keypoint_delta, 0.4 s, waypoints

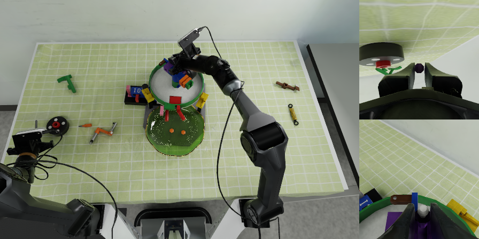R -4 645 540, -60 56 57, 69 0 72, 15. L -542 810 280, -31 54 78, -95 -16 -27, 14. Camera 868, 3 91 41, 100 -3 0

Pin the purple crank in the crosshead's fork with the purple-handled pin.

R498499499510499511490499490 L548470572529487521503492504
